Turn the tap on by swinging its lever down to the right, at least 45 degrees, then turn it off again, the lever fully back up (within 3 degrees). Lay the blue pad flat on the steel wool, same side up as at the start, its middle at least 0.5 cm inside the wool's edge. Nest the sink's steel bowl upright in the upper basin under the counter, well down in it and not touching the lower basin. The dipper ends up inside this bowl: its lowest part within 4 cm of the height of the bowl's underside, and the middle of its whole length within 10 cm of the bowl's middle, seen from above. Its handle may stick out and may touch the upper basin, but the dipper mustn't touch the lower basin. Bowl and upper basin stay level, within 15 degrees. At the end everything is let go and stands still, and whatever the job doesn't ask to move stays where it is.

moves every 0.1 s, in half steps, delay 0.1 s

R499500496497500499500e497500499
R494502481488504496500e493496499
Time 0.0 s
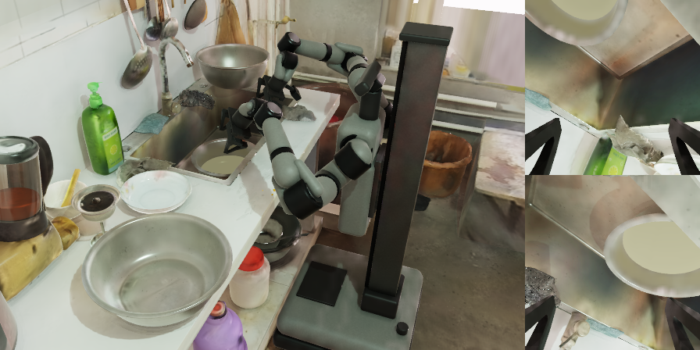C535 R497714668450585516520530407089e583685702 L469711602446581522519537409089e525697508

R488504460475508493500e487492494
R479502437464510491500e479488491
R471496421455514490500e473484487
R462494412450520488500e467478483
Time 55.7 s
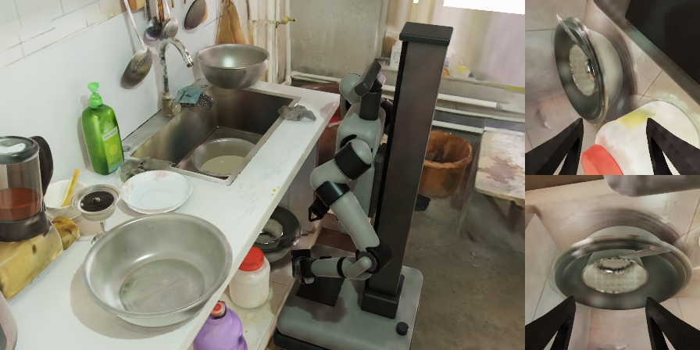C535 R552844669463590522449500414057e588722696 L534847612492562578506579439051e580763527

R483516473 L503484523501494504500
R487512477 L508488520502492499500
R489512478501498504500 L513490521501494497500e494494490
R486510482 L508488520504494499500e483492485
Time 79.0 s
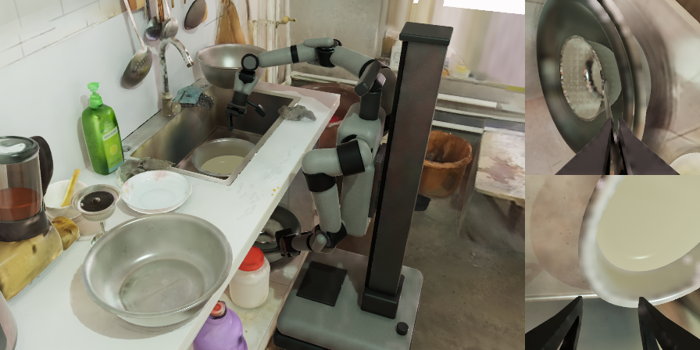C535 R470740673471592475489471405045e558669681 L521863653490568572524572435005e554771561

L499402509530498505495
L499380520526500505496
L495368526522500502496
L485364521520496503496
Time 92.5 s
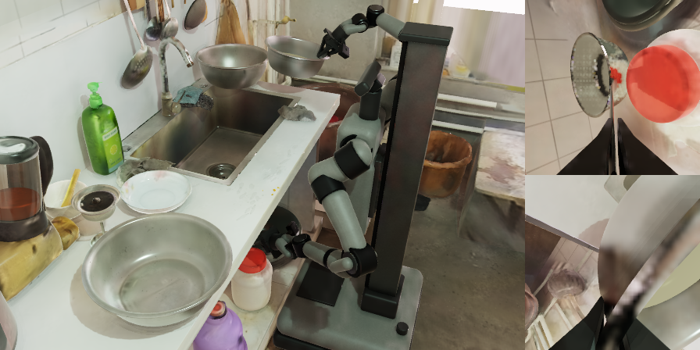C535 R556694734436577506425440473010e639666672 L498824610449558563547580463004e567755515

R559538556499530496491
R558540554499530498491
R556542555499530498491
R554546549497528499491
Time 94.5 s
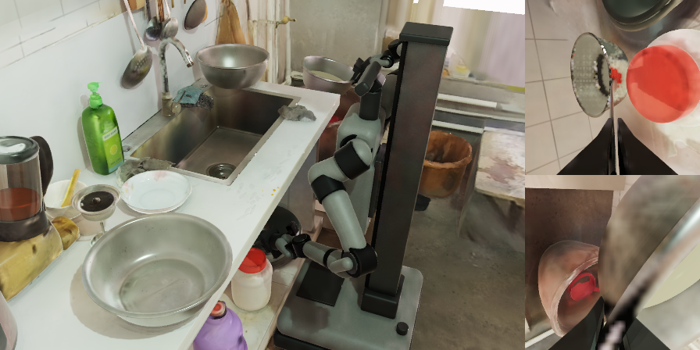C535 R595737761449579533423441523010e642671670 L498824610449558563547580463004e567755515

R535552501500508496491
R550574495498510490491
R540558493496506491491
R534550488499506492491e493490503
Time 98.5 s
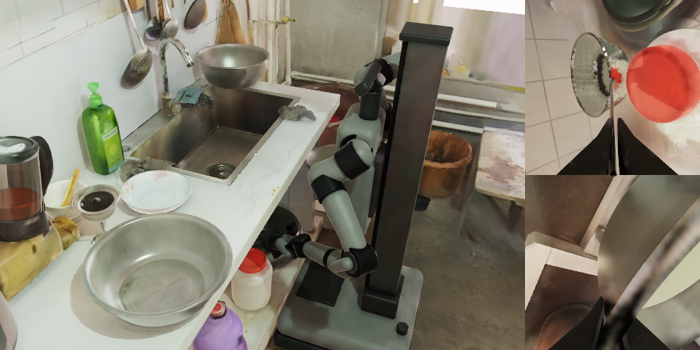C535 R596789689460591508410462480010e636665670 L498824610449558563547580463004e567755515

R456546477501472502491e423528593
R454556465498470501491
R475538471497482499491
R478540478500484500491
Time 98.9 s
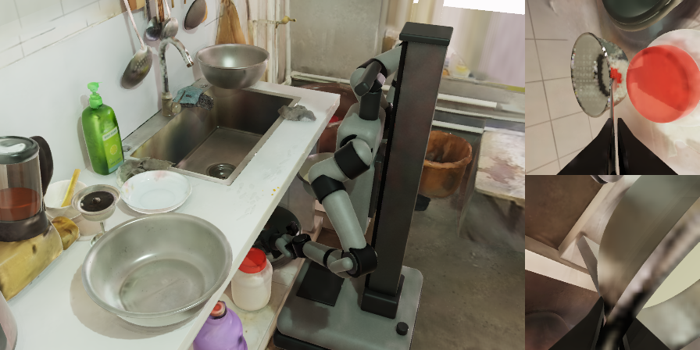C535 R585797686456590503416459464010e624671684 L498824610449558563547580463004e567755515

R481552484503484501491
R466566475501478504491
R477546470499484503491
R476548477500488504491
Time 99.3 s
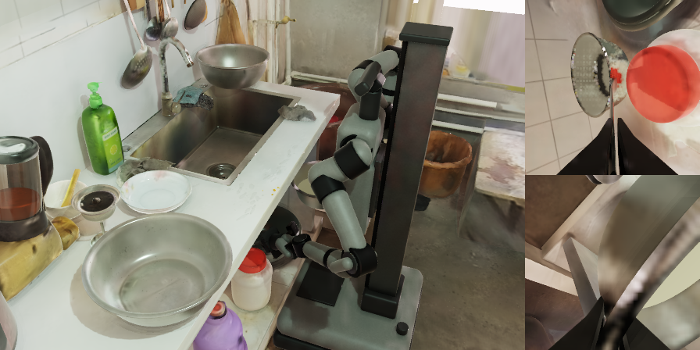C535 R580805685453588501421459455010e615680692 L498824610449558563547580463004e567755515

R478558487504490505491e471568529
R469570482504488505491e468582528
R495550472500492500491
R511556470499496496491
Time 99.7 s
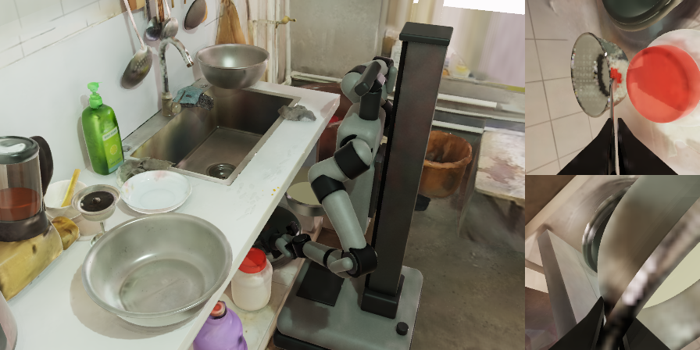C535 R571816683448585501426455449010e607693698 L498824610449558563547580463004e567755515

R488562487503498501491
R464568491504500505491
R475546482
R480546482498502501491
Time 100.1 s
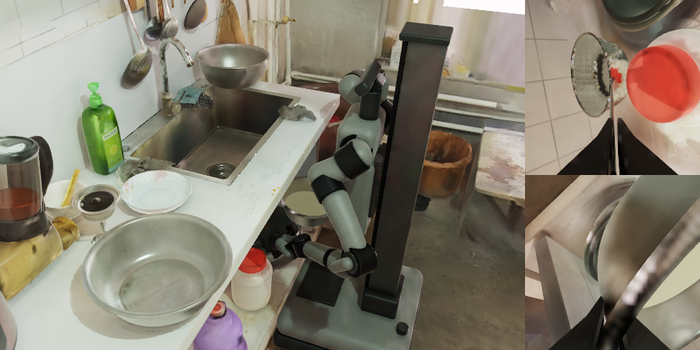C535 R566826683445584504428455447010e602705699 L498824610449558563547580463004e567755515

R477556492500508500491
R462564496503512501491e491572493
R475544486500506500491e500550494
R481544484497510499491
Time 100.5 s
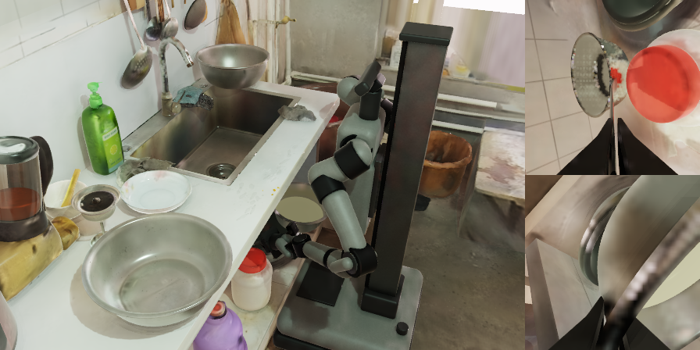C535 R558834685444583509425454452010e600714698 L498824610449558563547580463004e567755515

R479552491496518495491
R456558498497524497491
R465534494497512499491
R470536490497516497491
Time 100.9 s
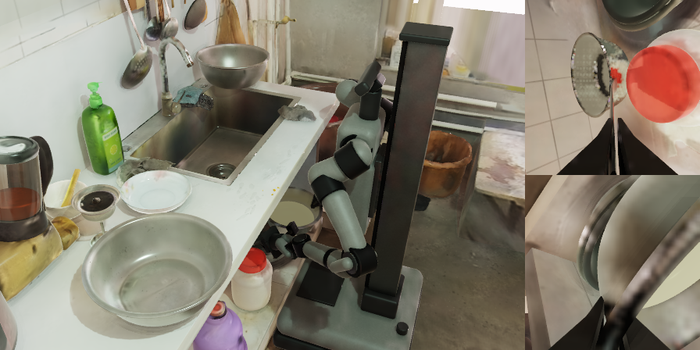C535 R549843685445582514420453463010e597725696 L498824610449558563547580463004e567755515

R471546499495524493491
R462544498495524493491
R455540494494524496491
R456548498493530492491e487550477
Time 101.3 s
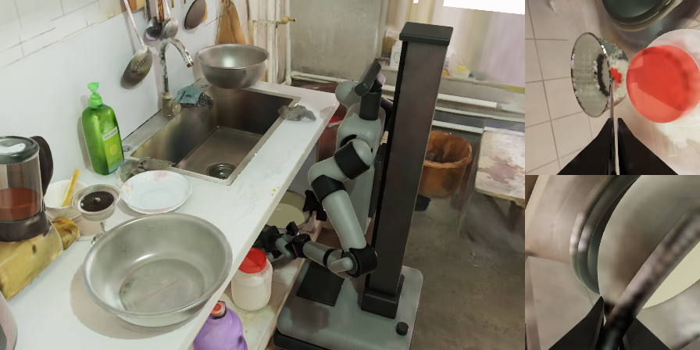C535 R543850687451584521414455477010e594731694 L498824610449558563547580463004e567755515

R470540495493522494491
R475540491493522494491
R470550495493528492491
R475538493493520494491
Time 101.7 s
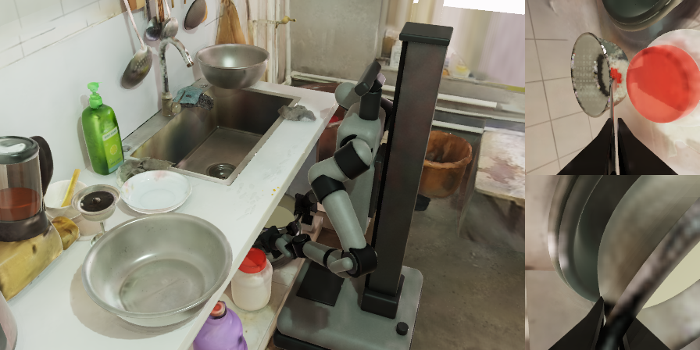C535 R535857690458587527410457496010e591739690 L498824610449558563547580463004e567755515

R468532489493516499491
R474544493491520495491
R481536495495516493491
R485532484494510496491
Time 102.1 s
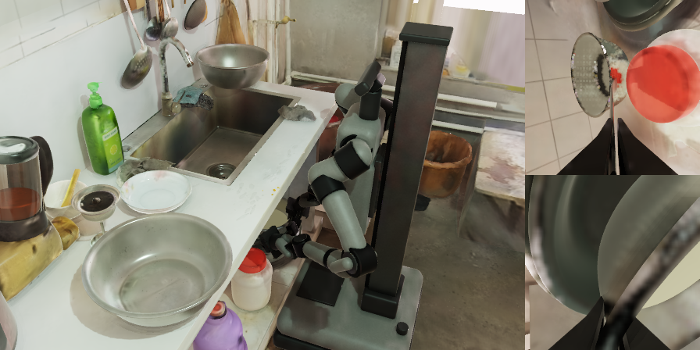C535 R528863692464588530409459511010e586746685 L498824610449558563547580463004e567755515

R490536487494510496491
R490536491497510497491
R494530490497506497491
R498528484
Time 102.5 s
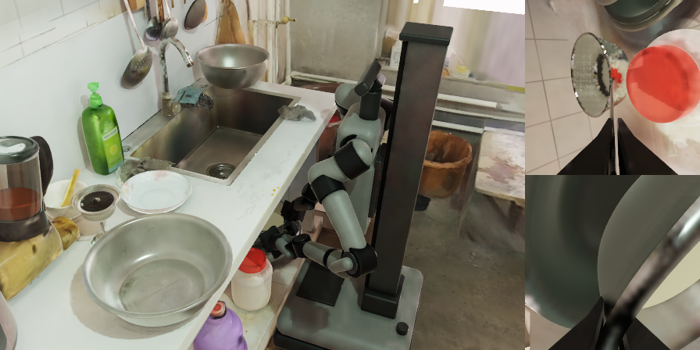C535 R525869692468590531410461520010e582751680 L498824610449558563547580463004e567755515

R499522487
R501520491499500498491
R501520491
R500518489
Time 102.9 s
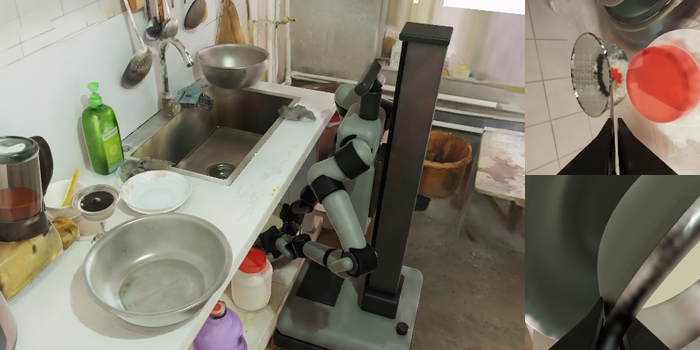C535 R524873692469590531410461522010e580753676 L498824610449558563547580463004e567755515

R499518486
R499514487
R500508489
R501504491
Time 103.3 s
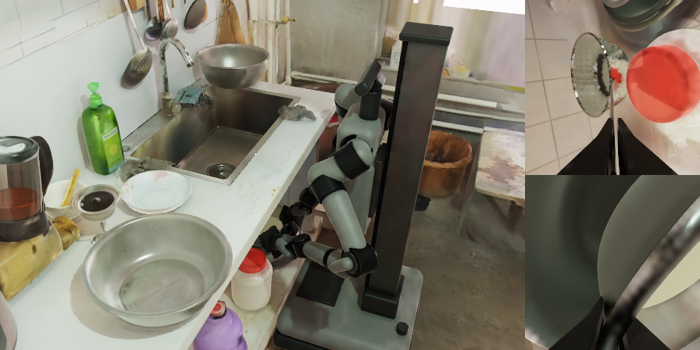C535 R524875692469590530410462522010e579755674 L498824610449558563547580463004e567755515

R501504493
R504504494
R504504494
R500502496
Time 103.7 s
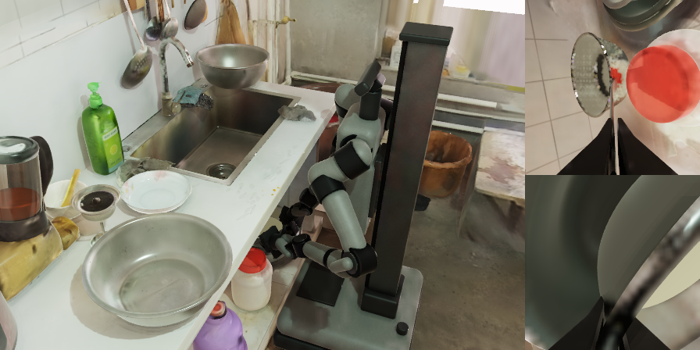C535 R524875691469590530410462521010e579755674 L498824610449558563547580463004e567755515

hold
hold
hold
hold
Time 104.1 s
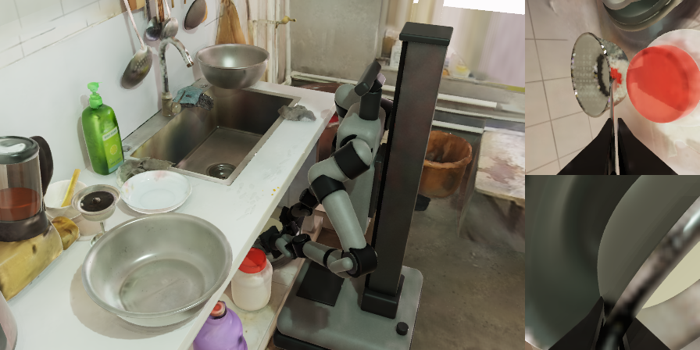C535 R524875691469590530410462521010e578756673 L498824610449558563547580463004e567755515

hold
R500512500
R502524499
R499520498
R499518492
R498516494
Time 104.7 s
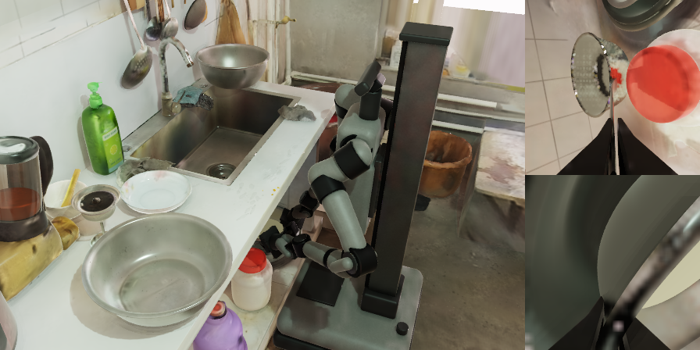C535 R525879691469590530410462520010e576757670 L498824610449558563547580463004e567755515

R496516495
R500514496
R501514493
R500514494
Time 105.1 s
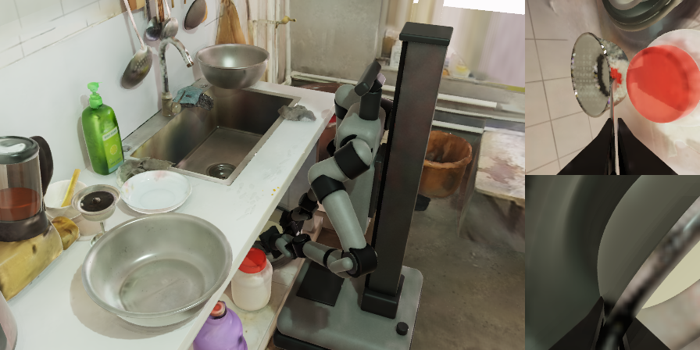C535 R524882691469590530410462520010e573759666 L498824610449558563547580463004e567755515

R498516494
R500510494
R502506488
R501502493
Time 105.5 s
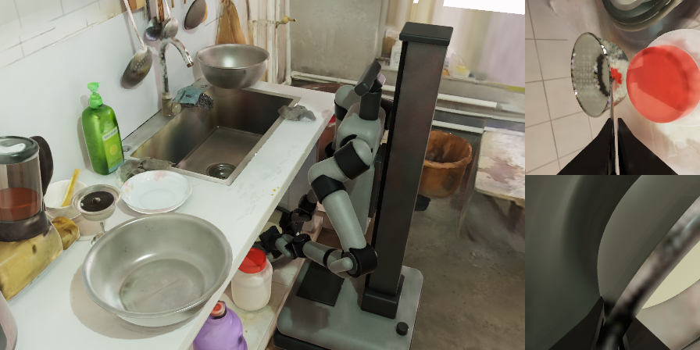C535 R524884691469590530410462520010e570761663 L498824610449558563547580463004e567755515

hold
R502500499499504498523
R502500499500504500523
R501500502500502500520
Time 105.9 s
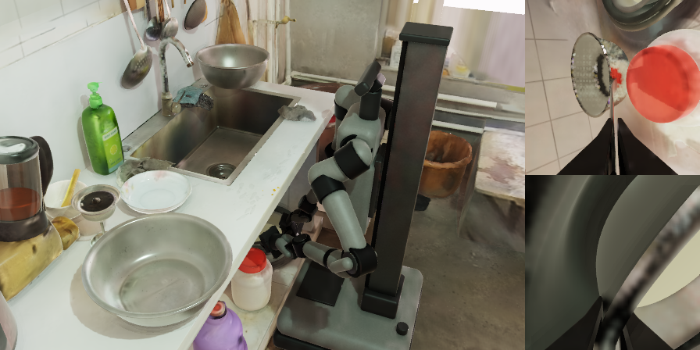C535 R524884690469590530410462521021e570761663 L498824610449558563547580463004e567755515

hold
R504502500
R504502499
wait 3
R502486495
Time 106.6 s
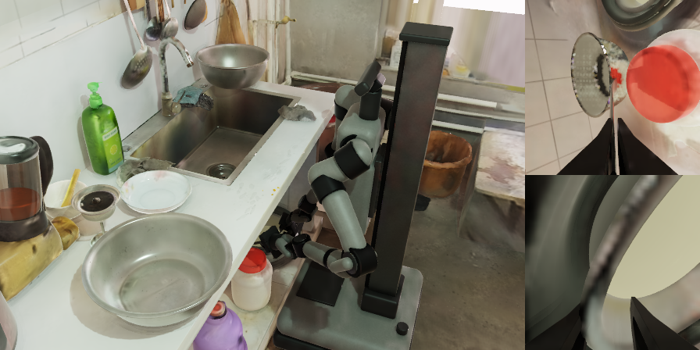C535 R524884691469590530410462521032e570760663 L498824610449558563547580463004e567755515

R507484495
R507472508
R520448518506500500500
R521430504
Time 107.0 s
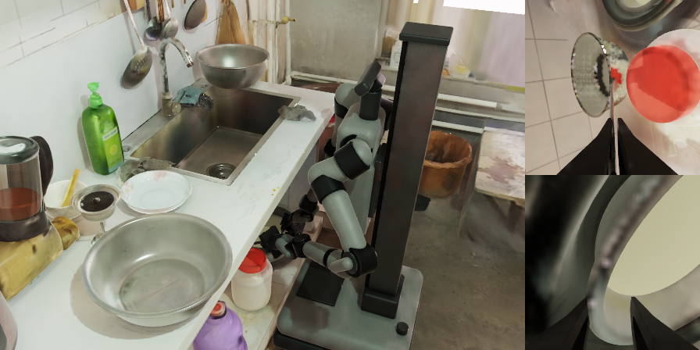C535 R526880687470591529410463522032e571756668 L498824610449558563547580463004e567755515

R530414510504494499500
R546410518505490496500
R564412526504484494500
R570416530504482494500
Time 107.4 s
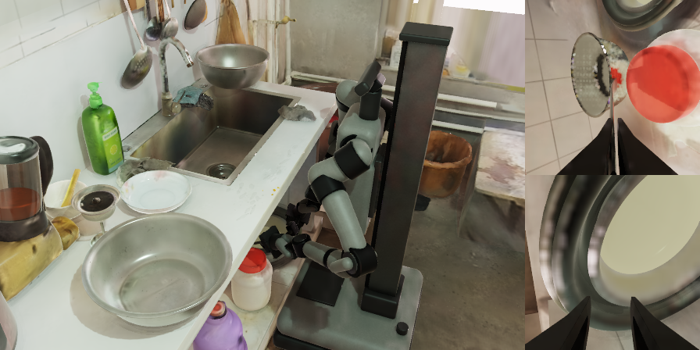C535 R533862684468591526408464513032e581741685 L498824610449558563547580463004e567755515

R576422539506476493500
R577426542508472493500
R571440543508470493500
R563454539506472493500
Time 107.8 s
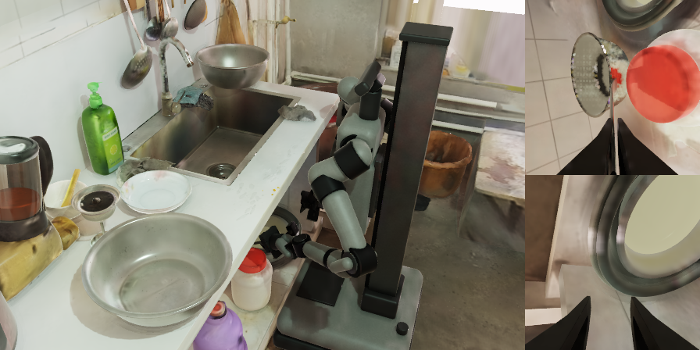C535 R546850689469592524405468497032e587728694 L498824610449558563547580463004e567755515

R549466530504478494500
R551468529502476495500
R554470528502474495500
R549476530504480494500
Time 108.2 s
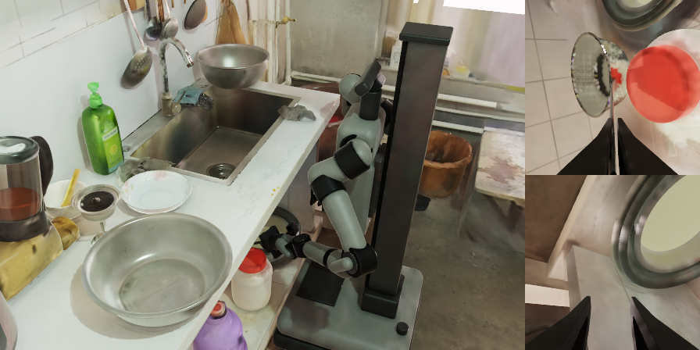C535 R558843695468593520406473477032e591717698 L498824610449558563547580463004e567755515

R543482526502482495500
R533486523503482497500
R536488524503484497500
R533490523502488495500
